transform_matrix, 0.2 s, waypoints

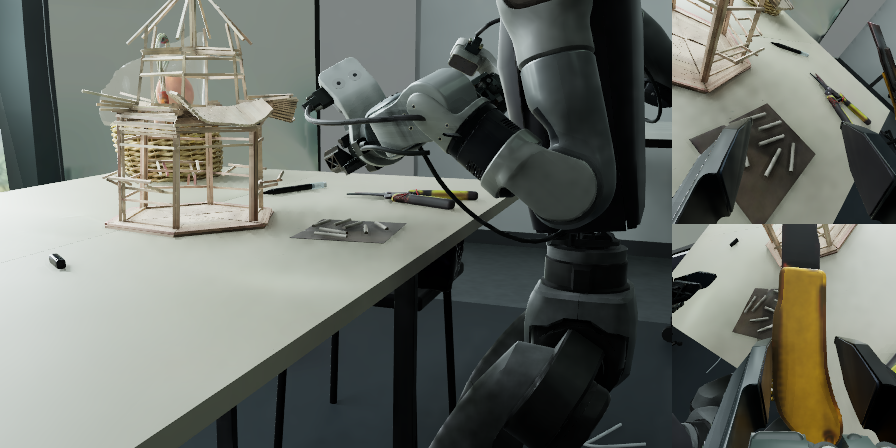R 176 -186 124, 64 60 -47, 45 -80 -41, 40. L 226 30 112, 60 -77 -22, -64 -63 43, 58. Camera -128 922 199, 38 -91 -18, -92 -39 0
right matrix: 0.622 0.446 0.644 0.176 -0.050 -0.798 0.601 -0.186 0.781 -0.406 -0.474 0.124; gripper: 0.040
left matrix: 0.471 -0.645 0.602 0.226 0.119 -0.630 -0.768 0.030 0.874 0.433 -0.220 0.112; gripper: 0.058

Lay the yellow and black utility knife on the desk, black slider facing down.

right matrix: 0.689 0.331 0.645 0.190 0.103 -0.925 0.365 -0.263 0.718 -0.185 -0.671 0.107; gripper: 0.000
left matrix: 0.432 -0.693 0.577 0.227 -0.132 -0.681 -0.720 0.009 0.892 0.235 -0.386 0.088; gripper: 0.060
